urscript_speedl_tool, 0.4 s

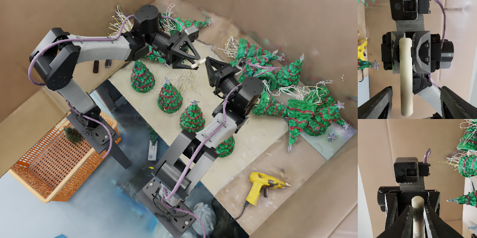R 93 700 459, -55 1 83, -3 100 -4, 10. L 49 689 452, 82 1 -57, 3 -100 2, 46. Camera 989, 0 93 36, 100 0 0

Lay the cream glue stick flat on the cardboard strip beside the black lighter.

speedl(in_tool([-0.001, 0.000, 0.001, 0.00, 0.00, 0.00]), a=5) # right
rq_move(255) # right
speedl(in_tool([0.000, 0.000, 0.000, 0.00, 0.00, 0.00]), a=5) # left
rq_move(122) # left
